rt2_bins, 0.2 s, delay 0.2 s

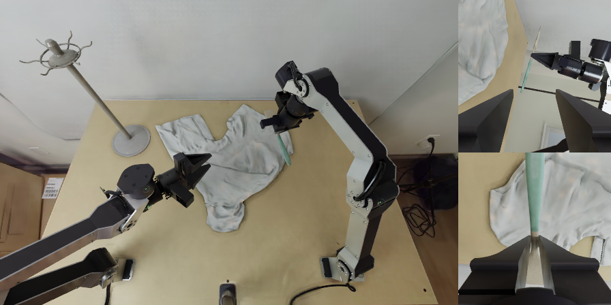R 406 -167 150, 13 10 -99, -28 96 6, 10. L 269 59 202, 59 -78 -21, 19 -11 97, 47. Camera 41 3 702, 46 -1 -89, 0 -100 1

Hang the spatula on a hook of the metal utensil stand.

0 114 145 136 133 126 133 255 124 114 128 134 116 117 122
